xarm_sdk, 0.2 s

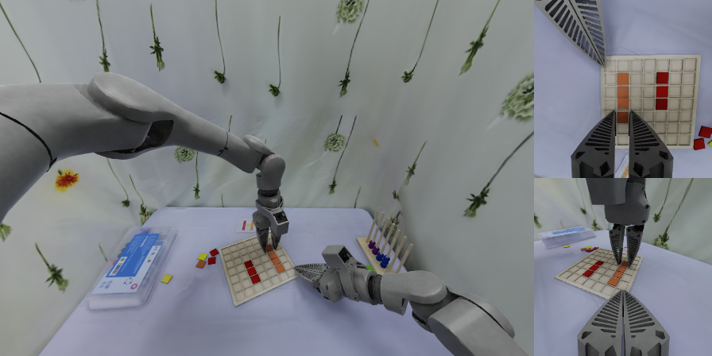R 274 -70 21, 57 60 -57, 73 -69 1, 0. L 367 19 21, 0 0 -100, -41 91 0, 30. Base. Camera -119 25 590, 87 0 -50, 0 -100 -1
right.set_servo_cartesian([273.6, -70.3, 20.7, 179.5, -55.6, 46.9])
right.set_gripper_position(0)
left.set_servo_cartesian([366.5, 19.1, 21.1, -179.8, -0.1, -155.9])
left.set_gripper_position(213)
base.move(0.0, 0.0, 0.0)

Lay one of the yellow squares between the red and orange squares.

left.set_servo_cartesian([367.3, 19.3, 21.3, -179.8, -0.1, -155.9])
left.set_gripper_position(261)
base.move(-0.2, 0.1, 0.0)
